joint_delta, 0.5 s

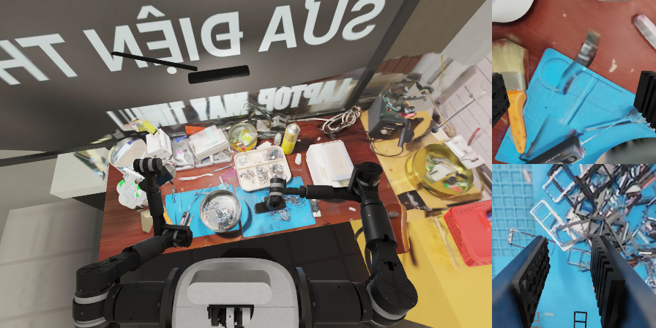R joints -23 78 -4 -95 60 79 76, 377 -126 46, 12 8 -99, 18 -98 -6, 26. L joints -114 -104 92 -108 14 131 -38, 485 415 113, 2 -4 -100, 64 -76 4, 80. Camera 72 -38 1249, 43 2 -90, 0 -100 -2

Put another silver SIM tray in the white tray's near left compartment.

R520469416416550495582501 L498502498501498500501500
